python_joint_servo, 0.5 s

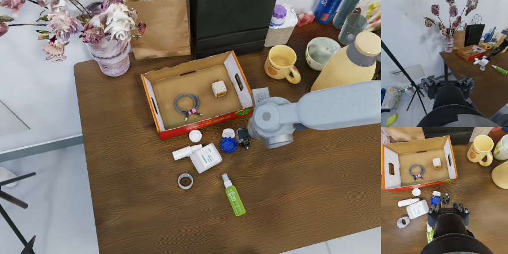R joints 21 54 -96 101 148 -5 51, 455 -169 56, 24 -2 -97, -10 -99 0, 40. L joints 110 -68 -89 -115 -12 28 67, 309 457 217, 76 -30 -58, -39 -92 -3, 102. Camera 103 96 1047, 40 -10 -91, -24 -97 0
right.servo_j([0.367, 0.935, -1.683, 1.771, 2.579, -0.090, 0.891])
right.gripper.move(0.040)
left.servo_j([1.926, -1.185, -1.561, -2.004, -0.217, 0.487, 1.173])
left.gripper.move(0.102)

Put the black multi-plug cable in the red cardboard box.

right.servo_j([0.316, 0.959, -1.684, 1.710, 2.564, -0.077, 0.864])
right.gripper.move(0.041)
